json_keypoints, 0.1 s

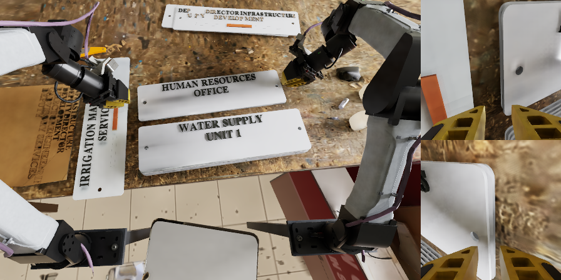R 453 -269 26, -9 58 -81, 9 -81 -59, 17. L 380 232 48, 4 -47 -88, 9 -88 47, 22. Camera 54 4 554, 36 -3 -93, -4 -100 2
{"right": {"points": [463.7, -339.0, 122.7, 451.9, -254.3, 36.5, 455.1, -284.4, 14.5]}, "left": {"points": [374.8, 289.1, 153.8, 381.9, 214.2, 58.1, 378.3, 250.7, 38.3]}}

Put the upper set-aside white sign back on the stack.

{"right": {"points": [465.2, -338.0, 122.5, 453.4, -252.9, 36.5, 456.7, -283.8, 14.0]}, "left": {"points": [382.7, 288.7, 134.9, 391.5, 206.2, 45.8, 387.4, 239.7, 23.6]}}
